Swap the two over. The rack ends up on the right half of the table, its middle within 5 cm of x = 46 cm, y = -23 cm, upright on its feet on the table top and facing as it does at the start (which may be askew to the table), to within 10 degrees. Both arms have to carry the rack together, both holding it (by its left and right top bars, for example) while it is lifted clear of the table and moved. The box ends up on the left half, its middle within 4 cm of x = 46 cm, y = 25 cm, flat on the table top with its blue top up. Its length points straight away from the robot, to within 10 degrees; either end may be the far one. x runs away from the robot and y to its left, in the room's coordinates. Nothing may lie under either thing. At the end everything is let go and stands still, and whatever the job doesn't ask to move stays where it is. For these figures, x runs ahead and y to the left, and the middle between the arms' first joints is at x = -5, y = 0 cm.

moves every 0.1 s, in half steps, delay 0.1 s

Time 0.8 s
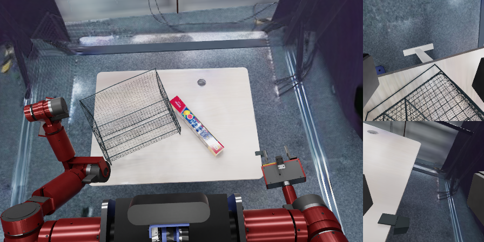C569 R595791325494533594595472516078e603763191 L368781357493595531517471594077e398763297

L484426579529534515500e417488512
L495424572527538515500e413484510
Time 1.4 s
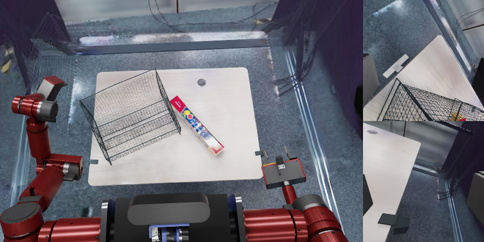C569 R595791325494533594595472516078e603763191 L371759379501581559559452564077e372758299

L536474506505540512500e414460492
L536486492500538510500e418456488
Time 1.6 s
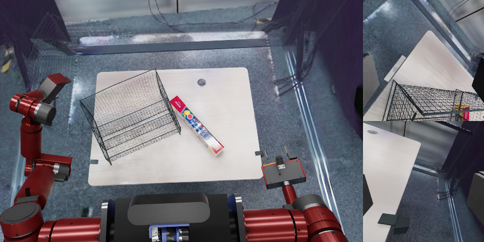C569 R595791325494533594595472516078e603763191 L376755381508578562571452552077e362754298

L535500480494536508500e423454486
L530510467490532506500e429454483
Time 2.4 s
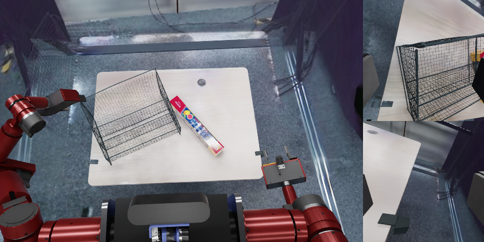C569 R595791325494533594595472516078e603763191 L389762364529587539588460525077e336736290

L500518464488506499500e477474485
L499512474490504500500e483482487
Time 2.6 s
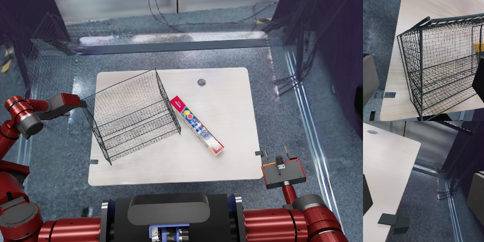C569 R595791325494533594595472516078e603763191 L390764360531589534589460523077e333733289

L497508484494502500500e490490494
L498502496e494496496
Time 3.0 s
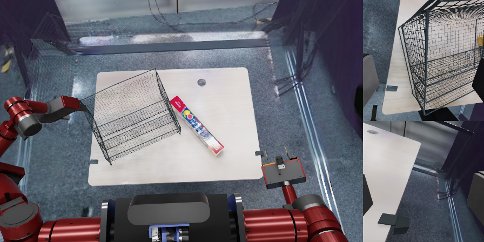C569 R595791325494533594595472516078e603763191 L390765357532590530589461524077e332731287

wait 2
R490494506498492502500
R479490513496482502500
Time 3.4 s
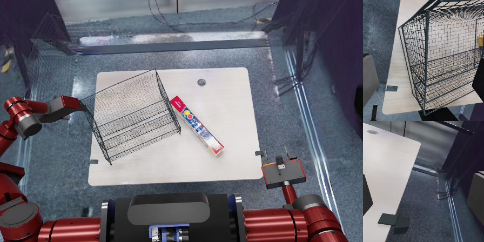C569 R595791325494533594595472516078e603763191 L390765357532590530589461524077e332731287

R461478526494462502500
R446468535490446504500e740450630
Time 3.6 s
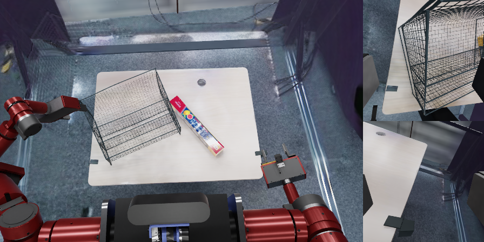C569 R592789327483536592593475526078e618762197 L390765357532590530589461524077e332731287

R442464537490434502500e732410669
R442468539492430502500
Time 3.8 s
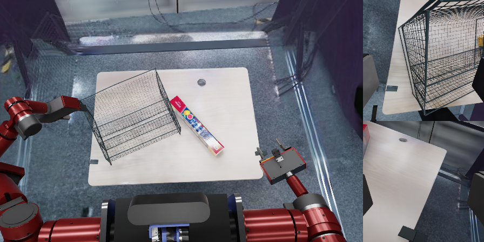C569 R585786331462539584586481547078e642756211 L390765357532590530589461524077e332731287

R448470542492434502500
R452470544492434500500
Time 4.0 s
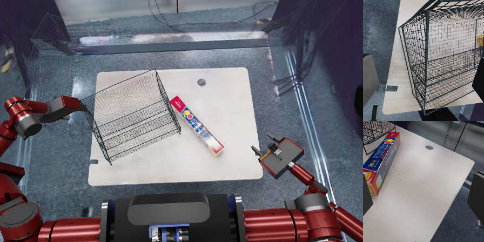C569 R576783334440540569571487569078e659744231 L390765357532590530589461524077e332731287

R449470552492434500500
R441470561488428501500e483474681
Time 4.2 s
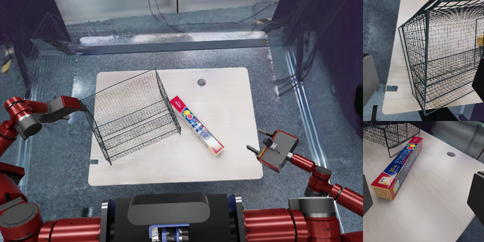C569 R571782335429541557559489580078e665735245 L390765357532590530589461524077e332731287

R424480578480430497500e452504702
R406496586477434485500e419512720
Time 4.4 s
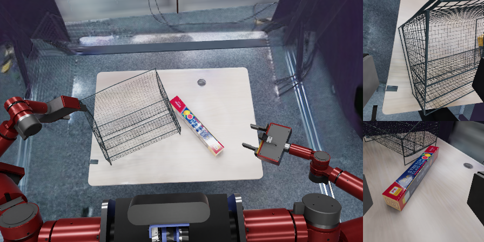C569 R562779339415539536537495593078e663734263 L390765357532590530589461524077e332731287

R392512583483474475500e417498676
R387522563491514474500
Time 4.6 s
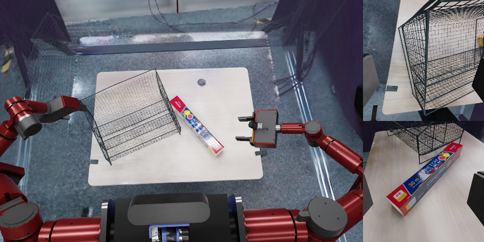C569 R552781348414548516519503598078e655735284 L390765357532590530589461524077e332731287

R394544535491532470500
R398552531494544466500
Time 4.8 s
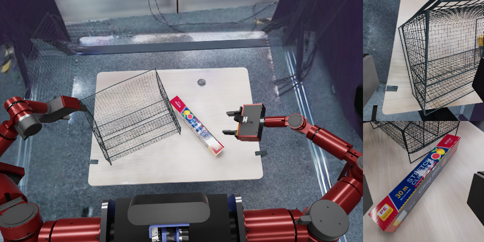C569 R544784353419555518525505597078e650734293 L390765357532590530589461524077e332731287

R390564535494556460500e367526600
R378572546496570456500e314540611
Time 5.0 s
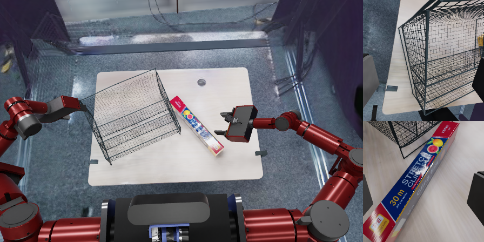C569 R536790354429567524536505593078e642734301 L390765357532590530589461524077e332731287

R369578562500582452500e267544607
R360578575506590450500e223546593
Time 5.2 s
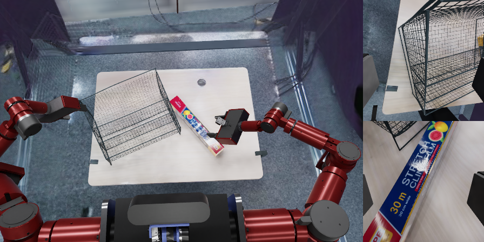C569 R529798353442577527546504589078e631737308 L390765357532590530589461524077e332731287

R375550568510576464500e253544558
R392526545511554479500e303538522
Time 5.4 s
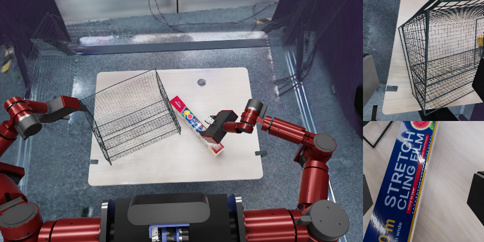C569 R524804357457583535560498580078e619739314 L390765357532590530589461524077e332731287

R434506497502514498500e416518500
R484502493
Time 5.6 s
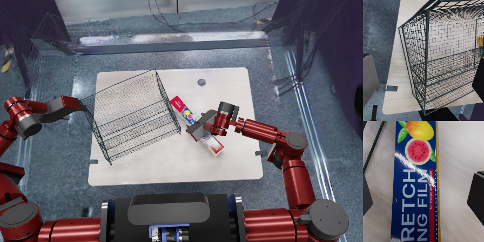C569 R512807363474585547576488564078e596744317 L390765357532590530589461524077e332731287

hold
hold
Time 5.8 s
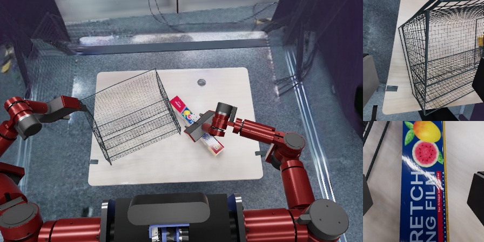C569 R511808363474585547576488564078e594744317 L390765357532590530589461524077e332731287

R500508504
R502516506500502498500
R502518504e493534484
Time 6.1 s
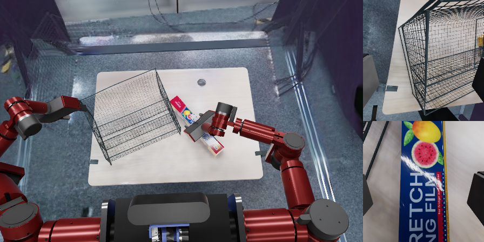C569 R511809364474585547576488563078e594745316 L390765357532590530589461524077e332731287

R500518504e495544478
R498520498
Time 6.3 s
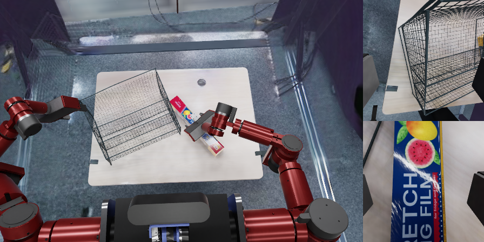C569 R511810365476585548576487563078e593747315 L390765357532590530589461524077e332731287

R502518500
R502518502
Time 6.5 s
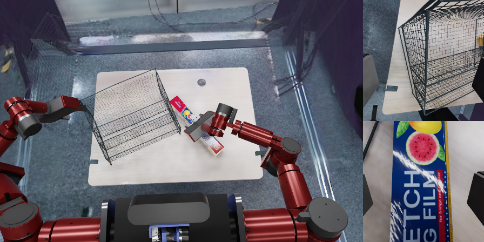C569 R511812364475585547577488563078e593750314 L390765357532590530589461524077e332731287

R502520502e495534480
R502520500e495538476
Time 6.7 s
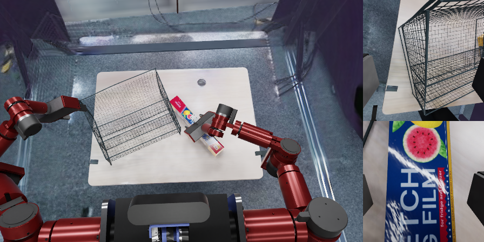C569 R511814365475585547577487563078e593752312 L390765357532590530589461524077e332731287

R498522494
R502518500
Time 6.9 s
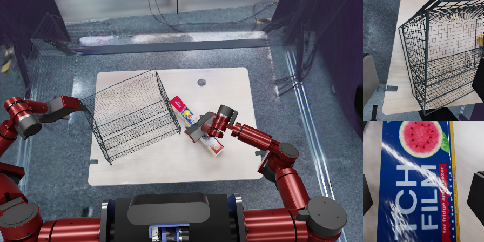C569 R511816365475585547577488563078e592755310 L390765357532590530589461524077e332731287

R502514500
R502508500e498514490
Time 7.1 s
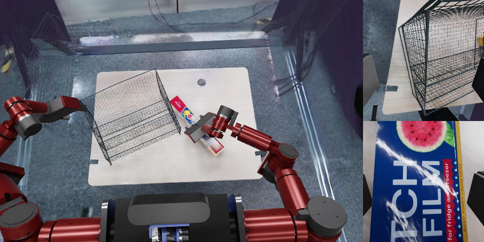C569 R512818365475585547577488563078e592756310 L390765357532590530589461524077e332731287

Re498512490
R498502496
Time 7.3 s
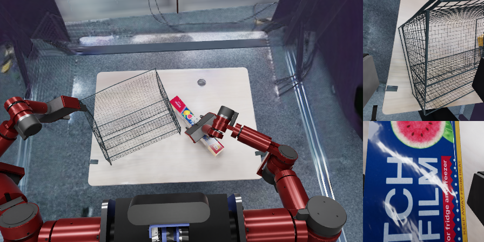C569 R512818365475585547577487563078e592757309 L390765357532590530589461524077e332731287

hold
hold
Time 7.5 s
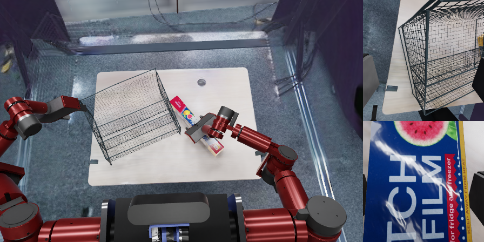C569 R512819365475585547577488563078e592758309 L390765357532590530589461524077e332731287

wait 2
R500500500502500500465
R500500500502500500465
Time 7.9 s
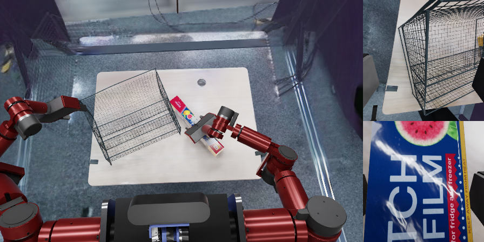C569 R512819365475585547577487563070e592758308 L390765357532590530589461524077e332731287

R500500500500500500482
R500500500500500500493
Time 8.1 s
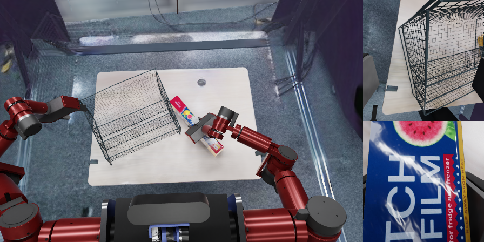C569 R512818365475584547577487563051e592758308 L390765357532590530589461524077e332731287

R500500500500500500494
R498500500500500500494
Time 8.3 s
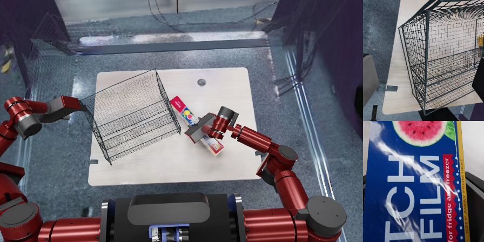C569 R512818365475585547577487563050e592758308 L390765357532590530589461524077e332731287

R504486494500500500504
R513470487
R542478462
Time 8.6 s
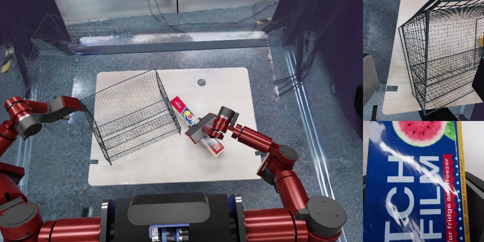C569 R513817364475585547577487563050e594758308 L390765357532590530589461524077e332731287

R567492435502498502500
R578502424500494502500e590536456
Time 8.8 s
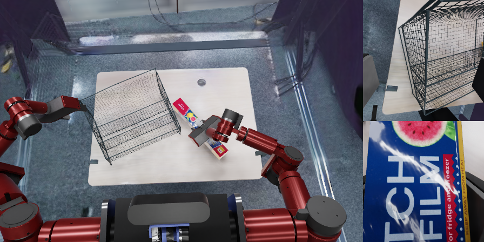C569 R518814358475584547576487563050e600759307 L390765357532590530589461524077e332731287

R578502420500494500500e589530450
R570504413500492500500
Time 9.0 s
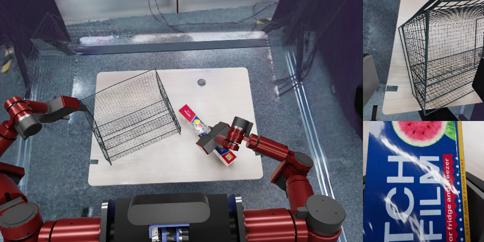C569 R526814350473584547575488565050e609762302 L390765357532590530589461524077e332731287

R564504411500488500500
R537504402500472500500
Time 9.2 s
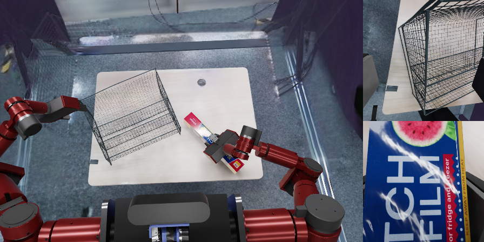C569 R531814343472584546573488567050e616764298 L390765357532590530589461524077e332731287

R507502396500458500500
R462502416500456498500
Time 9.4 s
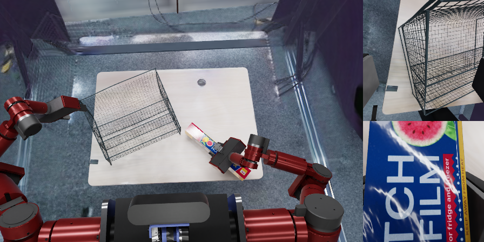C569 R535814332467584543566488575050e624765293 L390765357532590530589461524077e332731287

R423502436500456498500e460518508
R398496455500460502500e431522517
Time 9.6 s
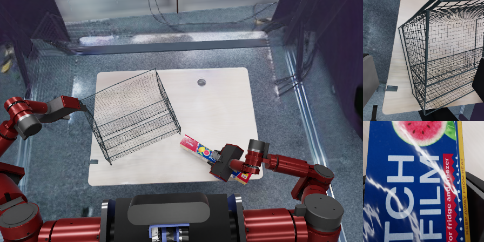C569 R530815321460585535548487587050e623765293 L390765357532590530589461524077e332731287

R390496465500464502500
R395498475502466500500
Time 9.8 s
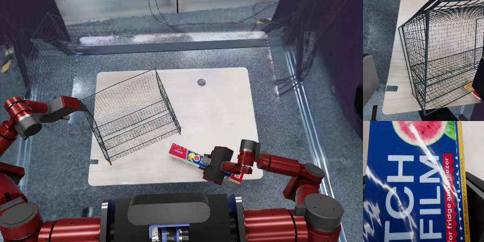C569 R521815317456585530538488592050e618767294 L390765357532590530589461524077e332731287

R397500479500468502500
R441510487500482502500
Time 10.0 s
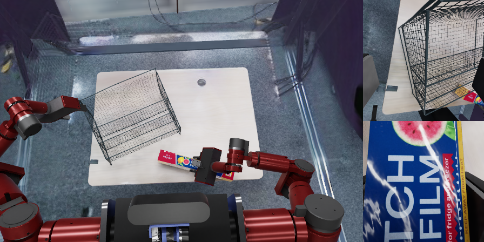C569 R508815314452585522523488597050e608767299 L390765357532590530589461524077e332731287

R480522497e483514487
R496516498e493514486
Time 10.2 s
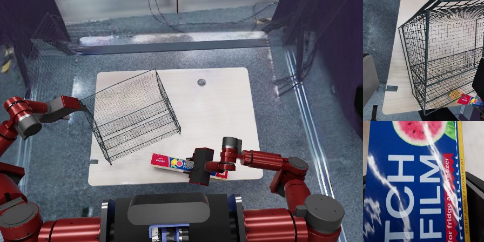C569 R503817313450584520518488598050e604767300 L390765357532590530589461524077e332731287

R498504496
hold
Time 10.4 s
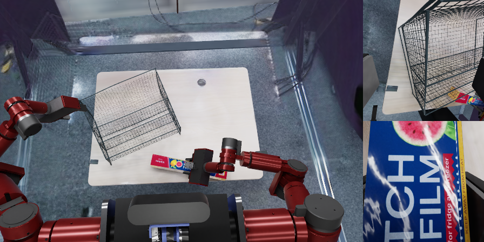C569 R502818313450584520518488598050e604768298 L390765357532590530589461524077e332731287

hold
hold
R498498500500500500529 L500500500500500500477
